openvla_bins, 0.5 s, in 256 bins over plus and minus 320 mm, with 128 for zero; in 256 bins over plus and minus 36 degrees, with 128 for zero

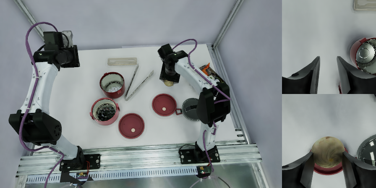R 160 -76 895, 16 12 98, 96 22 -18, 50. L -337 -159 804, -4 -27 96, 100 -5 3, 34. Camera 876, -1 -47 -88

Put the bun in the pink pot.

76 139 112 148 105 82 24 128 128 128 129 128 128 95
